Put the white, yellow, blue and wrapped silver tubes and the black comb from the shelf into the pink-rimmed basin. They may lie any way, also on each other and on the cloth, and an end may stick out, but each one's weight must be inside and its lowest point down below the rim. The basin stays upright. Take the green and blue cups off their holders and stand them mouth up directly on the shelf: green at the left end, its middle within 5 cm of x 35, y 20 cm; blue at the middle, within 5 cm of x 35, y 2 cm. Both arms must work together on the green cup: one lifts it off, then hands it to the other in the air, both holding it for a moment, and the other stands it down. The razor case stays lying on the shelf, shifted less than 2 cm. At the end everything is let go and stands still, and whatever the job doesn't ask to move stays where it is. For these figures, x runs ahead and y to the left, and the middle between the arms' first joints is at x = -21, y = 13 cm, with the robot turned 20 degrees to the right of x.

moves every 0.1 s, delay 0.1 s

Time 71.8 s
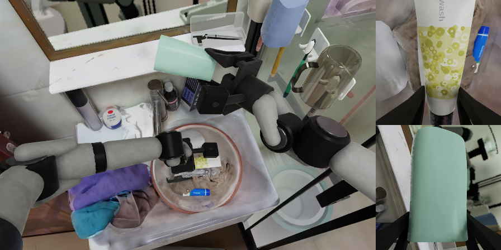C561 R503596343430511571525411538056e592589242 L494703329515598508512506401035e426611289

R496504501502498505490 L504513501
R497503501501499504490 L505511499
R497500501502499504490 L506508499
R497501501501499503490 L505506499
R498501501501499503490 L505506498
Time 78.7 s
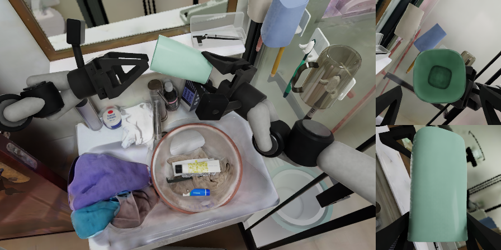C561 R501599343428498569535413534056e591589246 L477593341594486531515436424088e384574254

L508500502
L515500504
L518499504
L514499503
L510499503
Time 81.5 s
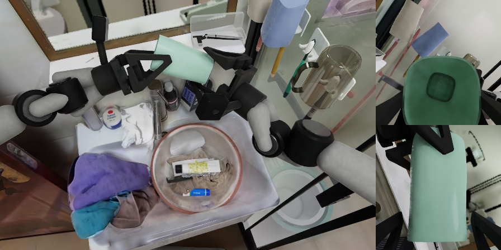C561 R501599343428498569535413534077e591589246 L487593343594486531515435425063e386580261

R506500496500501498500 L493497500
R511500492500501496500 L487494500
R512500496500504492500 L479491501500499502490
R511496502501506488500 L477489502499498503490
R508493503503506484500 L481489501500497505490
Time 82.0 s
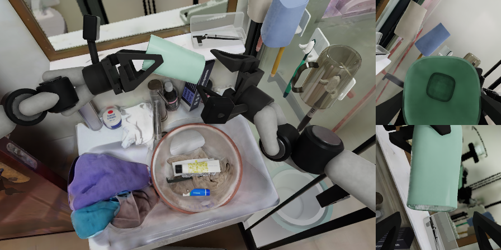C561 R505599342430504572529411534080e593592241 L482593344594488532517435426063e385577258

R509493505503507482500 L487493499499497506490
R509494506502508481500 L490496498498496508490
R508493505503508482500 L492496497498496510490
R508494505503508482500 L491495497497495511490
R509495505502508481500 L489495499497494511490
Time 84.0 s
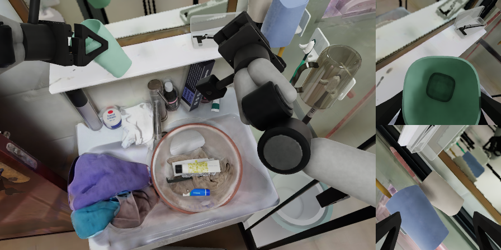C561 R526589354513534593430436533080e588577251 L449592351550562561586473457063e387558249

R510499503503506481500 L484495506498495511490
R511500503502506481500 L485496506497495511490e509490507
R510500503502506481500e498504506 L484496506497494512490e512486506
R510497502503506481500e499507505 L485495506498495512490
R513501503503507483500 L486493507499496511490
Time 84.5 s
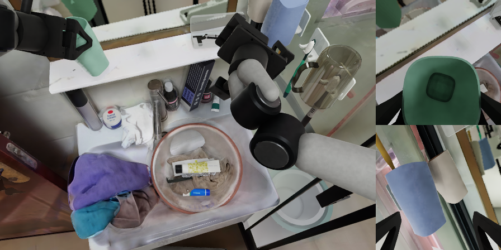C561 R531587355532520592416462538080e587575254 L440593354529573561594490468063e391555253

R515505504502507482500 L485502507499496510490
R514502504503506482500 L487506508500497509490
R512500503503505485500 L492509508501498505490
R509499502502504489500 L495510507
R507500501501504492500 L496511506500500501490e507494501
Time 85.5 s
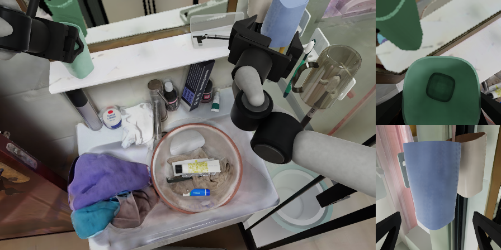C561 R539587357547499588412493547080e586578256 L431601359513578561597505474063e399548255

R503501502 L500504501e508492497
R502501502 L503500501
R502502502 L506499502
R502502502 L505503501
R501502502 L504503500e505496499
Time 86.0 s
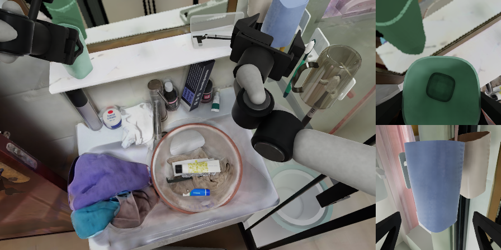C561 R540587358548498588412493548080e586578256 L430603360511578562597507475063e401547255

R501503501 L504501500e505495498
R501503500 L504499500
R501503500 L505499500
R501502500 L504500500
R501502500 L504500500
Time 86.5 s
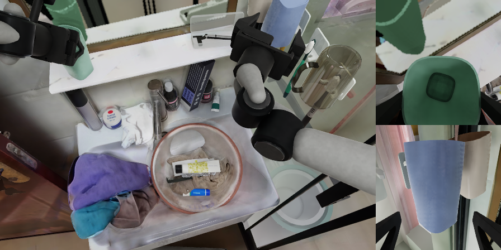C561 R540587358548498588412493548080e586578256 L430603360511578562597507475063e402546255

R501503500 L503500500
R501502500 L503499500
R501502500 L504500500
R501503500 L503499500
R501503500 L503500500
R501502500 L503500500
R501502500 L504500500
R501503500 L503500500
R501502500 L503499500500501498526
R501502500 L504499500500501498526
R501502500 L503499500500501498524
R500502500 L502499500500500499505
R502502504501503499500 L501489491e506489488
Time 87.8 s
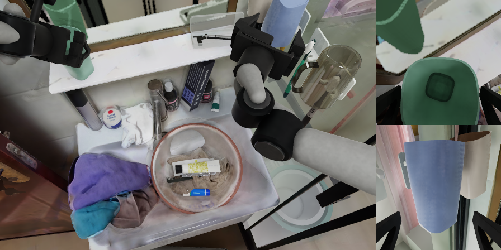C561 R540587358548498588412493548080e586578256 L431603360512578561596506474088e402545254

R504502509502507498500 L499479483e506485479
R505503511502508498500 L505468480
R503502510502507498500 L509469479502501498500
R503502508501506499500 L508481477
R503502506501504499500 L505487483
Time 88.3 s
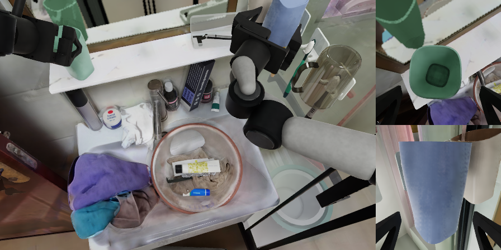C561 R541586363556494583417495556080e583576262 L431593352512577563596506474088e403540246

R504501506 L506491485e505492485
R506502507e496492505 L508493486e507492487
R506501507500502501500e495490505 L509491490
R502496506 L511491493
R500492505 L509496492
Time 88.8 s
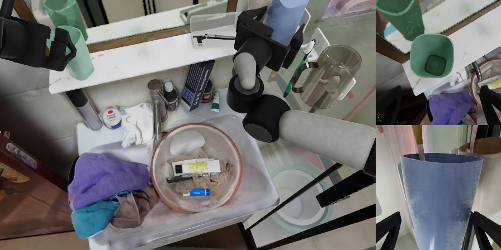C561 R544588366559493580419497559080e581574264 L432590346511577562597506475088e404538239

R502496504 L508498492
R501497504501501500500 L506497492e507494492
R502498504 L505498492e508493492
R502499504 L507495495
R502499503e497492502 L508493498
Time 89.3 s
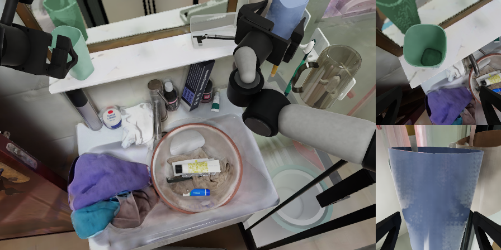C561 R545587368560492580420496560080e580573265 L433589342510579561597507475088e406536236

R501499502e497492502 L506497499
R499497500 L505499499
R497497499 L504500499
R497499499 L504500499
R497499499 L504499499
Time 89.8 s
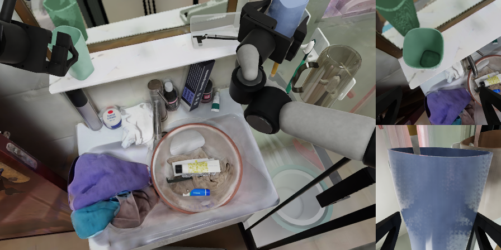C561 R546587369561492579421496561080e579571266 L434588342511578562597506475088e406536236

R497498499 L504499499
R498499499 L504499499
L504500499
L504500499
L502500500
L503499500
L503500499
L503500499
L502500500
L502500500
L503500499
L503500499
L502500500
L502500500
R500500500501500500495 L502500500
R500500500501500500495 L502500499
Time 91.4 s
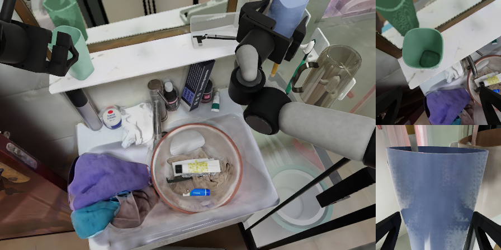C561 R546586368560492579420495560079e579571266 L434588342511578562597506475088e406536236

R500501500500500500490 L503500499
R500501500500500500490 L503500500
R500501500500500500490 L502500500
R500502500500500500490 L503500499
R501502500499501500495 L503500499
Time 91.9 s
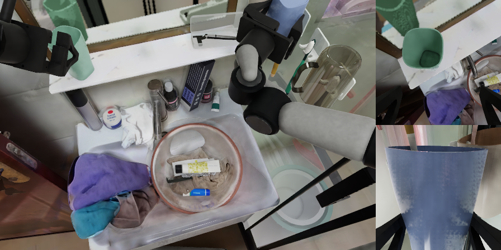C561 R546586368560492580420495560066e579571266 L434588342511578562597506475088e406536236

R501502500499501500495 L502499500
R500501500500500499495
R499501500500500499505 L502500499
R499488499 L503501499
R499477499 L502500500
R498458497 L502500500
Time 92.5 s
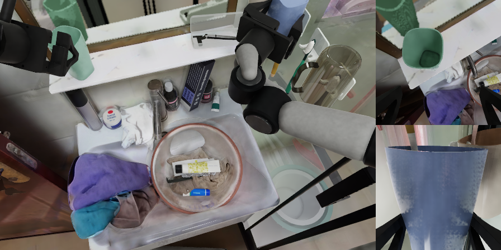C561 R546586369560494579420496560066e579570265 L434588342511578562597506475088e406536236

R498444496 L502500499
R499454496502499502500 L503500499
R499469497501499503500 L502500500
R500484497500500507500 L502500500
R499490496500500511500 L502500500
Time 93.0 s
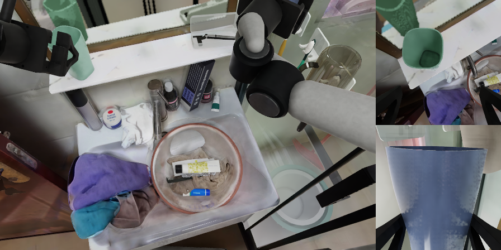C561 R543569367559495581419494559066e579563262 L434588342511578562597506475088e406536236

R496493494500498516500e504508497 L502500499
R496494492500498519500e505509496 L502500499
R497498492499498521500 L502500500
R497503494497498520500 L503500500
R495499493498498520500 L503500500
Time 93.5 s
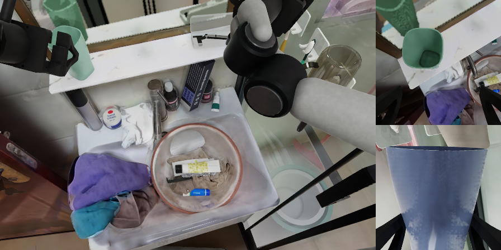C561 R539566363554512583422471555066e580564260 L434588342511578562597506475088e406536236

R496497493499498520500 L502500500
R496499493499498520500 L502500499
R496500493498498520500 L503500499
R495501494498499521500 L503500499
R495501495498499521500 L502500500
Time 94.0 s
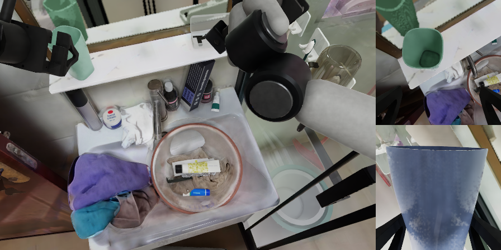C561 R533566358542531585434447553066e581566259 L434588342511578562597506475088e406536236

R494504496498498520500
R493506496498498520500 L502500500
R494507497498499520500e501503498 L503500499
R493507498498499520500e501502499 L503500499
R492507498498499520500
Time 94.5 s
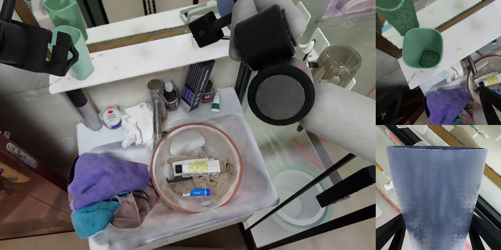C561 R528569356525546585454428553066e581569258 L434588342511578562597506475088e406536236

R489506497498498520500
R492512500497499520500
R490515500497499520500e501506501
R488516500497499520500e500504501
R489513500497499519500
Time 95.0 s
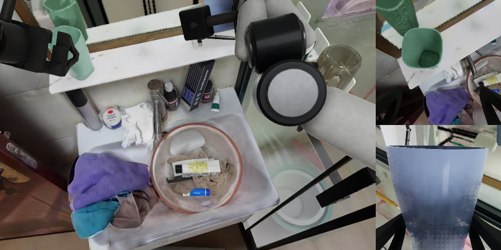C561 R522574354504555584481418554066e581574259 L434588342511578561597506475088e406536236

R488511500498498520500
R489516502496499521500
R490520502495499520500e501513501
R488518501496499520500e501511500
R489512501497499520500
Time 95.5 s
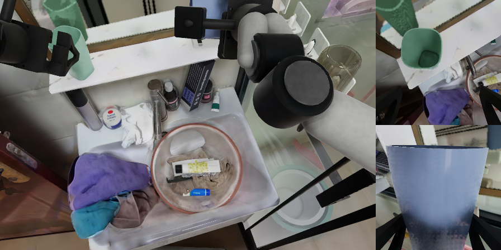C561 R514581354482556581507419558066e582580260 L434588342512578561597505475088e406536236

R489508502498500520500
R487515502497499520500
R486514503498499520500
R487513506497500520500
R486511507497500520500
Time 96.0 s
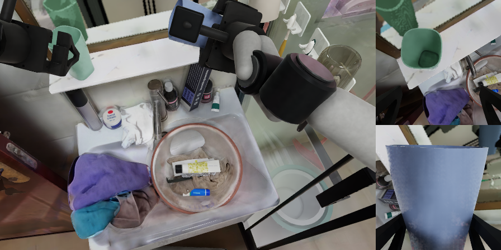C561 R505587354461549578533428561066e582583260 L434588342512578561597505475088e406536236

R483511508497500521500
R481512508497500521500
R479512510497500520500
R476513511497500520500
R474514512497500520500
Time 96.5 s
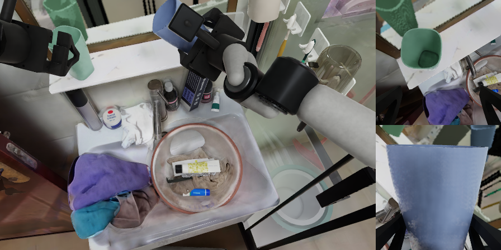C561 R495593357446535576555447564066e581584262 L435588342512578561597505475088e406536236

R473514512497500520500
R472514514497501520500
R471514515497501520500
R470515514497500519500
R470516514496500519500
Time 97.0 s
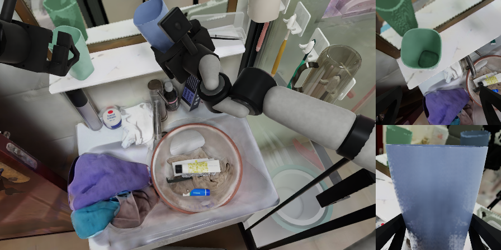C561 R481600364436517575570472566066e575583272 L435588342512578561597505475088e406536236

R471516514496501519500e472496526
R474515513497501517500e472497524
R481509509499500510500
R487504508501500507500
R492508508500500506500
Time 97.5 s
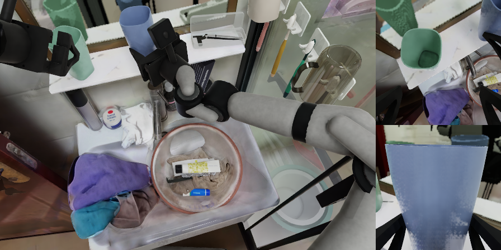C561 R469607369433504575574494567066e564583283 L435588342512578561597505475088e406536236

R496513509499501504500e485496510
R495513506499500503500e485493509
R494505505501499503500
R493498502502499503500
R498502503e492495504
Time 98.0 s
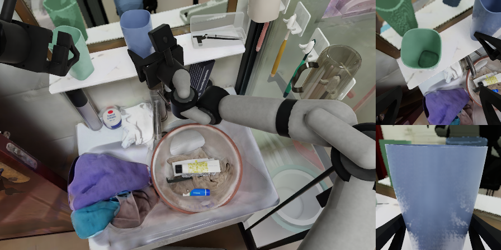C561 R466613372434500575575499566066e558582287 L435588342512578562597505475088e406536236

R500504502e495496503
R501505502
R499503500
R499504500
R499503500
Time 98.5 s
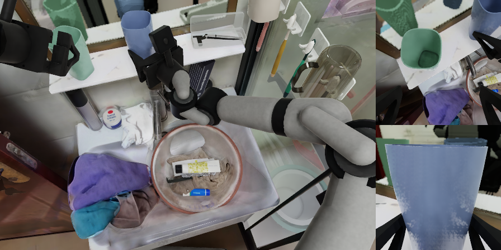C561 R467614373435499576576500565066e557582287 L435588342512578562597505475088e406536236

R500503500
R500503500
R500503501
R500503500
R500503500
R500503500
R500503500
R500503500
R500503501
R500503501
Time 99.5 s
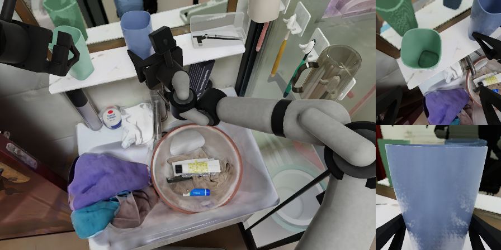C561 R466614373434499575575500566066e557583287 L435588342512578562597505475088e406536236

R500502500
hold
hold
R500502500
R500502500
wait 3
R500501500500500500525
R501501499500500500525
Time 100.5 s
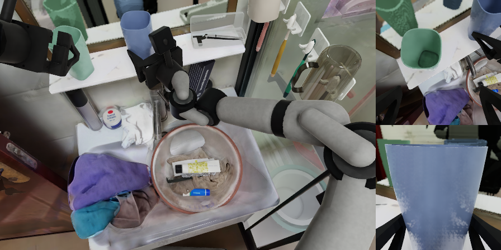C561 R466614373434499575575500566070e557583287 L435588342512578562597505475088e406536236

R501499499500500500516
R501496500
R509495493499499499500
R516492485498498498500e515477490
R515490491e510476492
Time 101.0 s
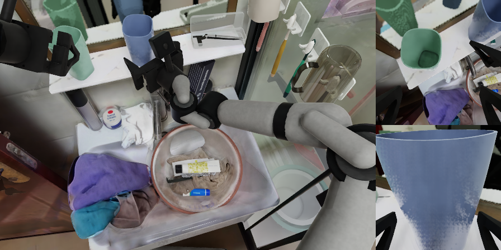C561 R467617370433503574574501567090e558583286 L435588342512578562597505475088e406536236

R512485494500500499500
R511484491
R513488491499499499500
R512491494
R510490495500500499500
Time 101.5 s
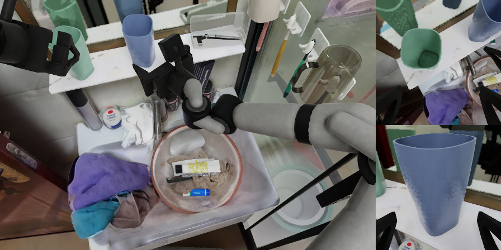C561 R473615365432507573574501568090e564576282 L435588342512578562597505475088e406536236

R508491496e504485494
R507491497501500500500e502485495
R505490497501499500500
R504489496
R506490497500500500500
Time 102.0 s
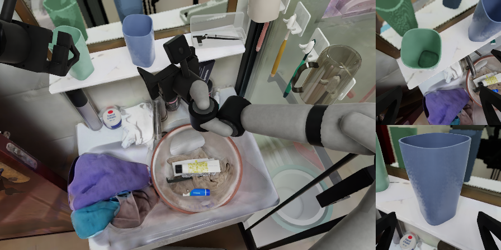C561 R476614362432510573573500568090e566572280 L435588342512578562597505475088e406536236

R505493498
R503493500
R502494501
R501494500
R501494500
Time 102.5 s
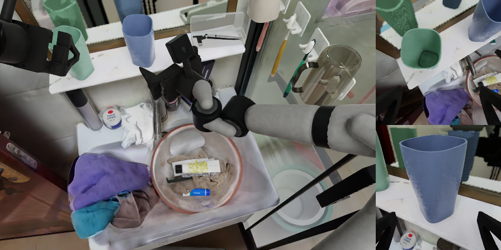C561 R477614361432511573573500568090e567571279 L435588342512578562597505475088e406536236

R501495501
R501496501
R501496501
R501496501
R501496501
R501496500
R501498500
hold
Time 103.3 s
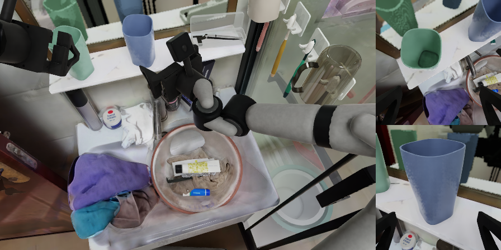C561 R477613361432510573573500568090e568571278 L435588342512578562597505475088e406536236

hold
hold
hold
hold
hold
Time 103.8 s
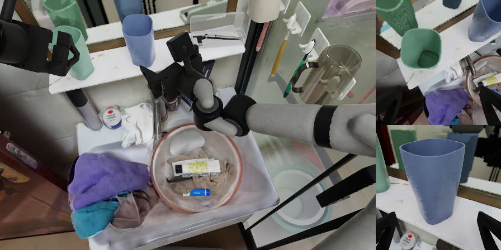C561 R477613361432510573573500568090e568571278 L435588342512578562597505475088e406536236

hold
hold
hold
hold
hold
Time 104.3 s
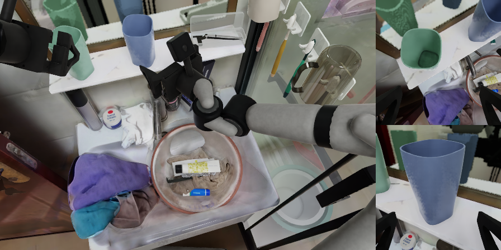C561 R477613361432510573573500568090e568571278 L435588342512578562597505475088e406536236

hold
hold
hold
hold
hold
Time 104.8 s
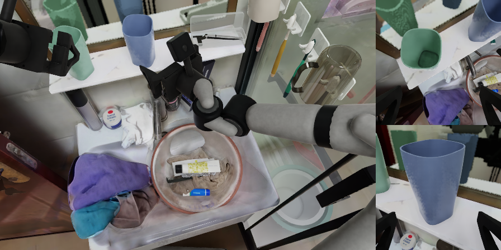C561 R477613361432510573573500568090e568571278 L435588342512578562597505475088e406536236

done
